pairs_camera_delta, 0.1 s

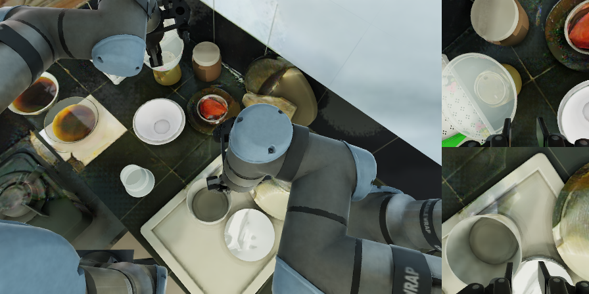R 33 97 615, -6 38 92, 98 -14 12, 30. L -170 -244 695, -6 12 99, 23 97 -10, 30. Camera 759, 1 -38 -93

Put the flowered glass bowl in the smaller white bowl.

R: position x=+0 y=+0 z=+0 rotation rx=+0.1 ry=+0.0 rz=-0.1 grip=-1 | L: position x=+4 y=-14 z=+3 rotation rx=+0.5 ry=+0.6 rz=+3.1 grip=+1
